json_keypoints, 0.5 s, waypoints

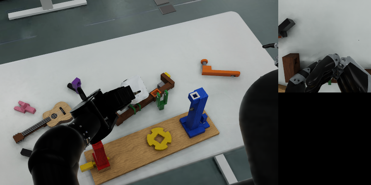R 441 -320 205, 44 89 -8, 88 -42 21, 88, tips -47 102 183, -42 204 190, -52 124 145, -72 130 134, -91 136 124. L 528 56 17, 5 10 -99, 41 -91 -7, 27, tips 51 111 185, 55 175 196, 55 125 144, 76 130 135, 96 133 126. Camera -14 172 858, 56 -15 -82, -26 -97 0
{"right": {"points": [388.4, -427.3, 214.0, 393.3, -297.3, 193.5, 489.1, -342.6, 215.9], "thumb": [-46.9, 101.8, 182.6], "index": [-41.7, 204.1, 189.8], "middle": [-52.4, 124.5, 144.9], "ring": [-71.6, 130.1, 133.8], "little": [-90.9, 136.1, 123.7]}, "left": {"points": [522.3, 44.8, 136.6, 537.6, 35.0, 15.6, 518.5, 77.9, 18.9], "thumb": [51.4, 111.5, 185.5], "index": [54.9, 175.4, 196.3], "middle": [55.0, 125.0, 144.0], "ring": [75.9, 129.7, 135.3], "little": [96.2, 133.3, 126.4]}}

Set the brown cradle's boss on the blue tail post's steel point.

{"right": {"points": [388.4, -427.2, 214.3, 391.8, -296.5, 193.3, 490.8, -343.3, 216.5], "thumb": [-46.9, 102.1, 182.5], "index": [-42.0, 203.6, 190.1]}, "left": {"points": [534.6, 91.7, 165.5, 510.5, 57.3, 52.6, 496.4, 71.5, 53.1], "thumb": [51.4, 111.1, 185.5], "index": [54.9, 175.7, 196.3]}}
